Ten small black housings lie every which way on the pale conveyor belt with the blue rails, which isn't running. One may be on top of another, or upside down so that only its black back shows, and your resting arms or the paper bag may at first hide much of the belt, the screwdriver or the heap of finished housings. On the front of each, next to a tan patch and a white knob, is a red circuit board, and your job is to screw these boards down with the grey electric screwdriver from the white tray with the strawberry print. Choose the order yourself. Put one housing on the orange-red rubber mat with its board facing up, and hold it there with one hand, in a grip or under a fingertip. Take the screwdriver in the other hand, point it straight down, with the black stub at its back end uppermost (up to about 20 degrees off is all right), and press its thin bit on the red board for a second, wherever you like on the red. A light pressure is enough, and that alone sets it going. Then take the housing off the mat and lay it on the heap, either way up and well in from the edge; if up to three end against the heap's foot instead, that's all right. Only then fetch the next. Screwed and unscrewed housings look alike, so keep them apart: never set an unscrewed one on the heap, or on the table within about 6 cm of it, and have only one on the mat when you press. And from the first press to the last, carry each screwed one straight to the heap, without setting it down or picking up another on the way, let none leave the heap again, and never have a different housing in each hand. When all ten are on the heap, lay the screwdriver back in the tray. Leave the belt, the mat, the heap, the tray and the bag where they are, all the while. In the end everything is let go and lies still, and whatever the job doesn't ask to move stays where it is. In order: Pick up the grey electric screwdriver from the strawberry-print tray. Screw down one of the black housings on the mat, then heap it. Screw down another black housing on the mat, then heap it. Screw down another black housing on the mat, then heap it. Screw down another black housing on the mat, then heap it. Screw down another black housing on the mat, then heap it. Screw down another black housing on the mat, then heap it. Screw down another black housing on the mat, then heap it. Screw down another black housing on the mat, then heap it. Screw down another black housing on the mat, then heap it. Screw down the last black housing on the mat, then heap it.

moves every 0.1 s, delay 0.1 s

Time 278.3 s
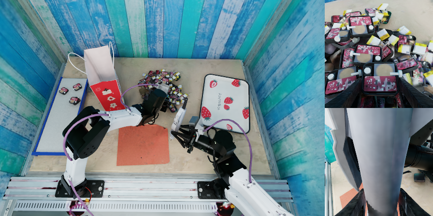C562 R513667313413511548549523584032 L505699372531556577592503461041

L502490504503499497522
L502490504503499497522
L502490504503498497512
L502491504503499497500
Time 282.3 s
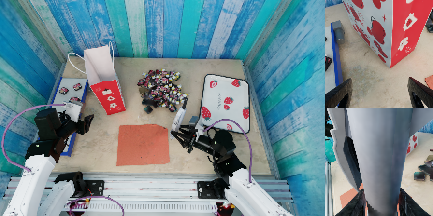C562 R513667313413511548549523584032 L418678337523556580594507468061

L488481519510505500500
L478476525512502500500
L487472521512504501500
L487468526513505501500
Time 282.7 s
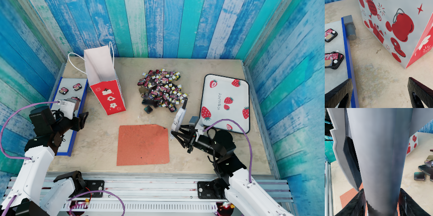C562 R513667313413511548549523584032 L410681341520557580596506472061

L485468530513505501500
L477472534512504500500
L486473527511505501500
L487473528512505501500
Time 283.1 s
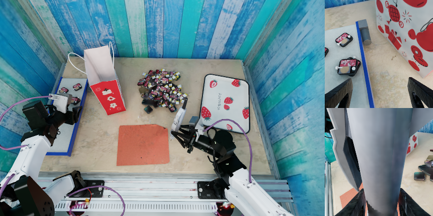C562 R513667313413511548549523584032 L403681348518555582597505476061

L486474531512506501500
L478479536511505500500
L486478528510505501500
L489483525509505500500
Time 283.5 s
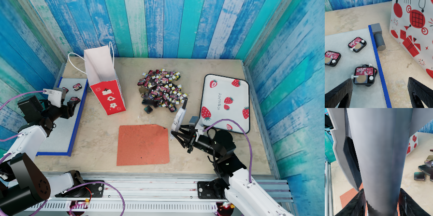C562 R513667313413511548549523584032 L393683357516553583598504479062

L490488524507505500500
L486494526505504499500
L489494522505504499500
L496492516506505499500
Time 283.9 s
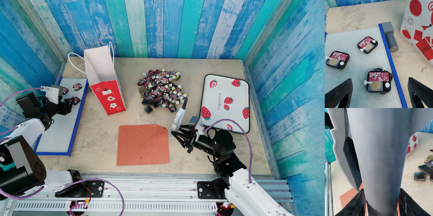C562 R513667313413511548549523584032 L388687362516554583598501481062

L501491511506506500500
L504491509506506500500
L505492508505505500500
L506492507505505499500
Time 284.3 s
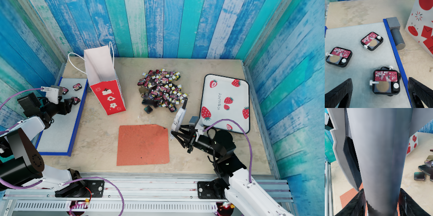C562 R513667313413511548549523584032 L385691364516555582598500481062

L506494506504505499500
L506496504504505499500
L506497504503505498500
L507497503503505498500
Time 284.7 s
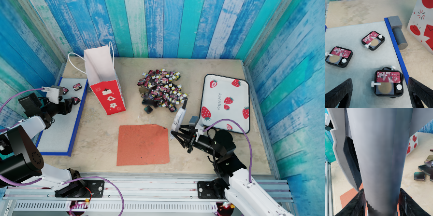C562 R513667313413511548549523584032 L385692365515555582598500481062

L508496502503505498500
L508493502503505498500
L509492502504505499500
L509492502503505498500
